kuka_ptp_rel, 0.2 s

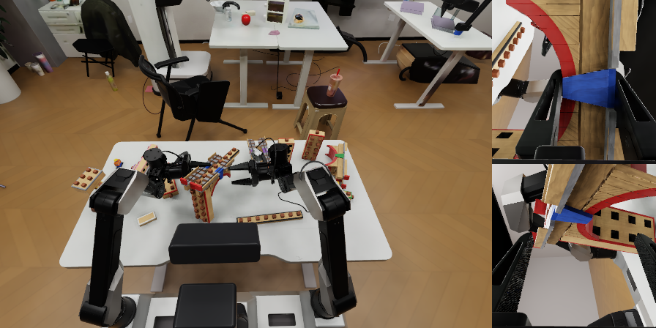R joints 19 126 -67 -36 74 67, 378 -35 158, -2 100 -10, 3 -9 -99, 85. L joints -13 136 -66 -72 -76 -107, 410 58 155, 4 -100 -1, 26 0 97, 38. Camera -86 -54 804, 62 -4 -78, -4 -100 1

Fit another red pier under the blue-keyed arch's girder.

R: PTP_REL {A1 -1.46, A2 -1.89, A3 -4.81, A4 17.79, A5 -3.78, A6 -13.36}
R: GRIP(85.1)
L: PTP_REL {A1 0.02, A2 -1.55, A3 -0.62, A4 2.24, A5 -0.02, A6 0.00}
L: GRIP(0.0)
